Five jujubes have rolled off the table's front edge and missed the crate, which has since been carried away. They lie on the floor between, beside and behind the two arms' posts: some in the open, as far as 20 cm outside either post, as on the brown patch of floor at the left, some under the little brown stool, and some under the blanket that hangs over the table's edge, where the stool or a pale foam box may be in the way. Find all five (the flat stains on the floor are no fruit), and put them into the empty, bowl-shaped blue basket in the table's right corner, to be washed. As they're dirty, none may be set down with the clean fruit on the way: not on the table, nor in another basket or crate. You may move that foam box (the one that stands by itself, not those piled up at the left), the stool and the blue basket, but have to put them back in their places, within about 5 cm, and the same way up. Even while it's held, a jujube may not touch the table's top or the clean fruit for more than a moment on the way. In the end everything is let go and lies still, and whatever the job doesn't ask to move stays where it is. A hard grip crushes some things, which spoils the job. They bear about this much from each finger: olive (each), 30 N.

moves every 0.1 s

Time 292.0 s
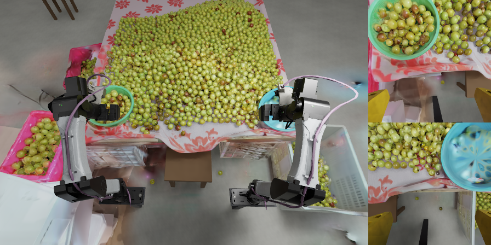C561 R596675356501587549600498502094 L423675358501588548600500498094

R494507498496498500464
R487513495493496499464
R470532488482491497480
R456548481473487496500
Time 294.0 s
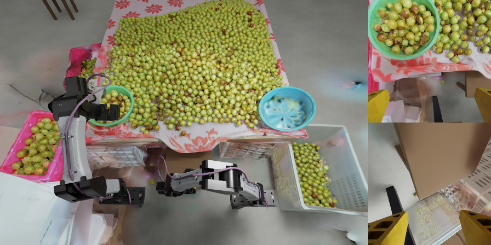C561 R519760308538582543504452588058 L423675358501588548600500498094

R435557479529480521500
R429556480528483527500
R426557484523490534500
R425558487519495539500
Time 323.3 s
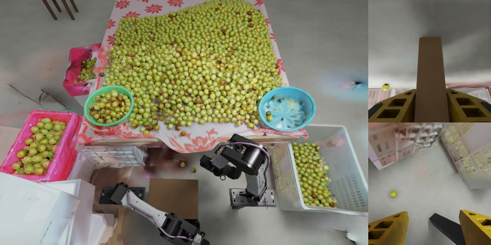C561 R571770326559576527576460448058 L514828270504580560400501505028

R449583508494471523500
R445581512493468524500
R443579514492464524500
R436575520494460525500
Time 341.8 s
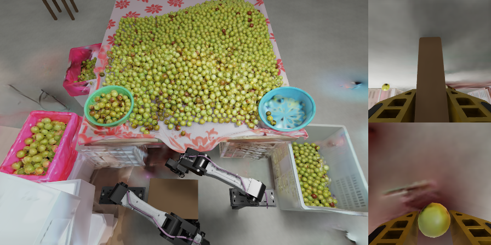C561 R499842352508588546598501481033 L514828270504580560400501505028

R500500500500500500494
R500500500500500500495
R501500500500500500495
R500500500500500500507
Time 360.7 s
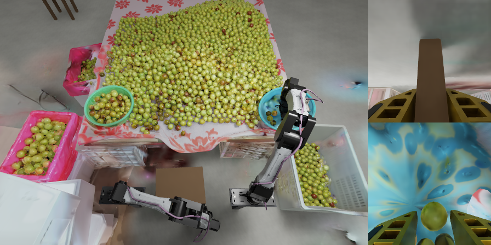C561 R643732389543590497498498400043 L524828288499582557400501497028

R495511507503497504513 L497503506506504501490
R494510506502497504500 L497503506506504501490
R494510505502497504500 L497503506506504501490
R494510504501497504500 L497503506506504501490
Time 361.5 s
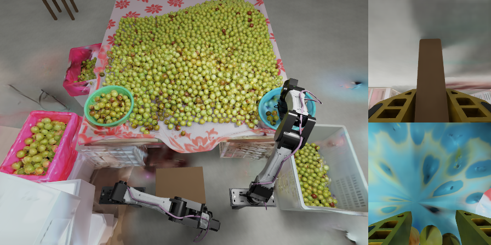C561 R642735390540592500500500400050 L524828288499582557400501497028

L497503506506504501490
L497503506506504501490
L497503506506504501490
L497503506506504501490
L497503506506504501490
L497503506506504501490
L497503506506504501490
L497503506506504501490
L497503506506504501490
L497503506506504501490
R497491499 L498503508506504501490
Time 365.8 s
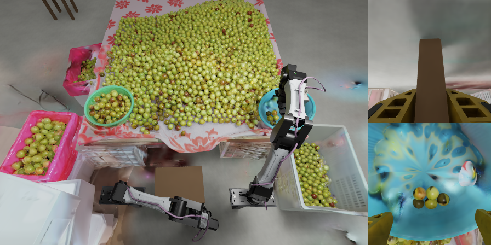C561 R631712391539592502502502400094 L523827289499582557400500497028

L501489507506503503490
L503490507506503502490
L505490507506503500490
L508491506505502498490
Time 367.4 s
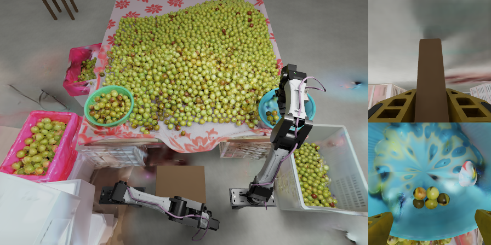C561 R631712391539592502502502400094 L523825290499579561400498501028

hold
L501500505
L504500510498500500490
L509501519498501499490
L514501527497501498490
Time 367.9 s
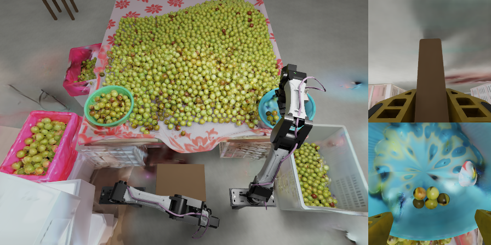C561 R631712391539592502502502400094 L523825294499580560400498501028

L518501532497502498490
L521501533497503497490
L523501532497504497490
L523501529498505497490
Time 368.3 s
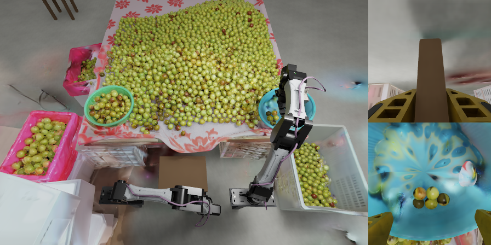C561 R631712391539592502502502400094 L526825304499581558400498500028

L521501520498505497490
L521501516498504497490
L521501513499504496490
L522501512499503496490
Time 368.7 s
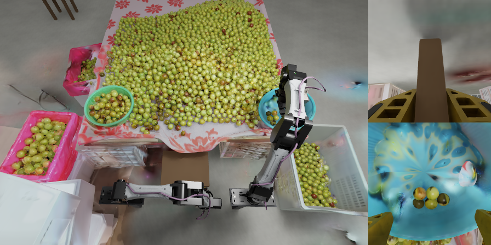C561 R631712391539592502502502400094 L529825311499582558400497504028

L519501510499502495490
L517503509499502495490
L514506508499501496490
L514507508498501495490
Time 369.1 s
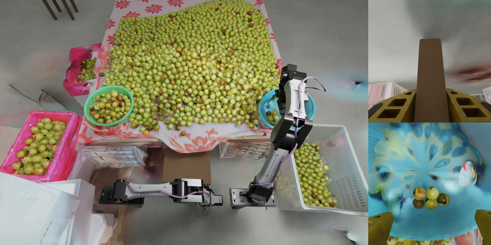C561 R631712391539592502502502400094 L531825314501582558400497505028

L514507506498501495490
L510512504498501495490
L509515501497501495490
L509515499497500495490
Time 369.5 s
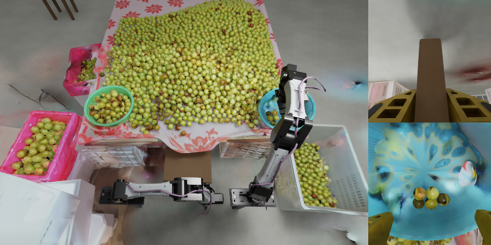C561 R631712391539592502502502400094 L533825315502582557400499506028

L507515499497500495490
L505515500498500496490
L502516500498500497490
L502515501498500497490
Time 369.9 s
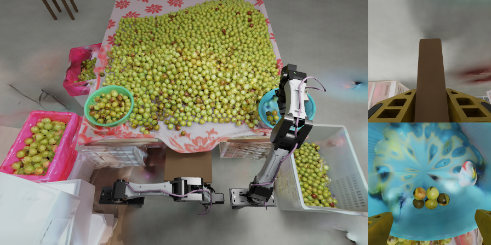C561 R631712391539592502502502400094 L534825315503582557400500506028

L502515501498500497490
L501514500
L499511500
L500506499
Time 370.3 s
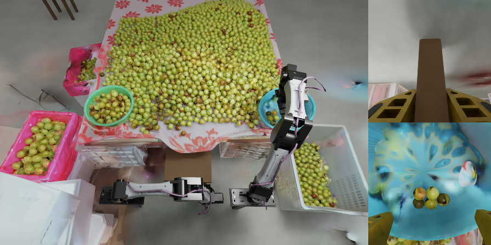C561 R631712391539592502502502400094 L534827315505582556400501506028

L501505498
L501504498
L501504498
L501503497
L500503497
L501503497
L501503497
L501503497
L501503498
L500503498
L500503497
L499503498
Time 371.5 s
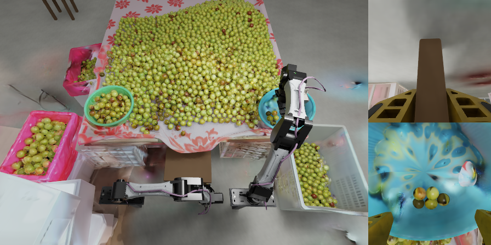C561 R631712391539592502502502400094 L534827316505582557400501506028

L499503498498500500533
L499503498499500500533
L499502499499499500521
L498500500
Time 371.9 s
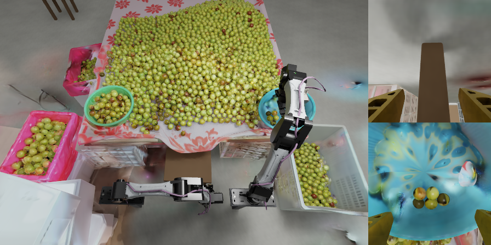C561 R631712391539592502502502400094 L534829315506583555400503506059

hold
L499498501
L499493495501500501535
L499489490501500501535
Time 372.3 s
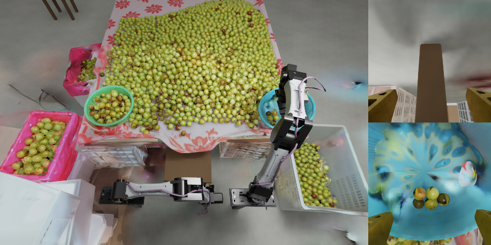C561 R631712391539592502502502400094 L534829315505583555400502506076

L498477477501500500518
L499465466
L502451455
L511441452501500496500
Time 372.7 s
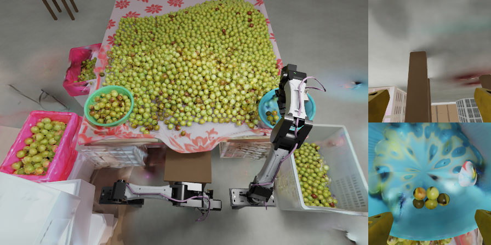C561 R631712391539592502502502400094 L530824305502583555400498507094

L513440455501498495500
L507444458500497496500
L500457469501497498500
L495467479
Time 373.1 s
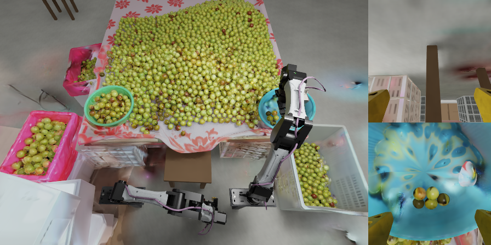C561 R631712391539592502502502400094 L533811292506583555400502507094

L496477489
L498482495
L501483497
L504483497
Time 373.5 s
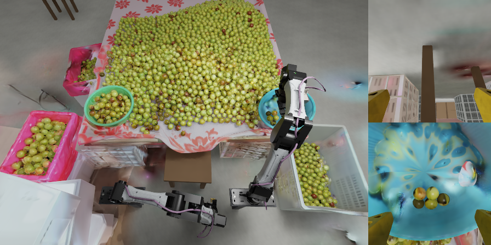C561 R631712391539592502502502400094 L531810291503583556400500506094

L505483497
L506483497
L506485497
L505490497
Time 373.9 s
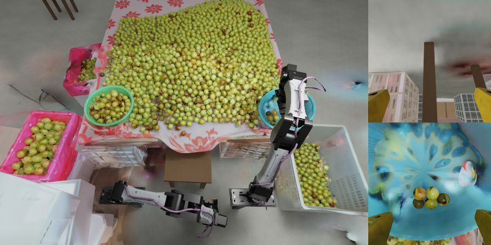C561 R631712391539592502502502400094 L533806291505583556400502505094

L502496499
L498501500
L497502500
L498502500
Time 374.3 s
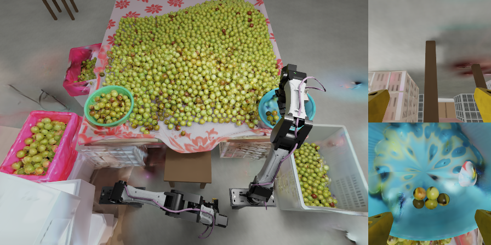C561 R631712391539592502502502400094 L533805291505583556400502505094

L499502500
hold
L499502501
L499502501
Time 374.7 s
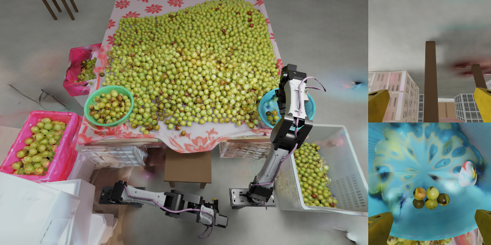C561 R631712391539592502502502400094 L533805290505583556400502505094

hold
hold
L499502501
hold
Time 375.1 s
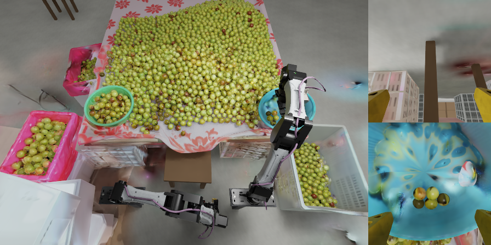C561 R631712391539592502502502400094 L533805291505583556400502505094

hold
L499502500
hold
hold
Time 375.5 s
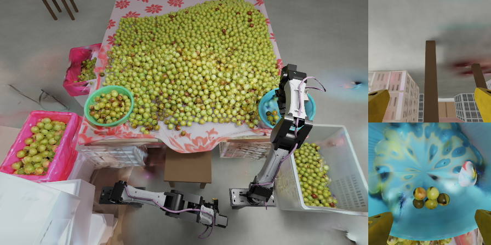C561 R631712391539592502502502400094 L533805291505583556400502505094

done
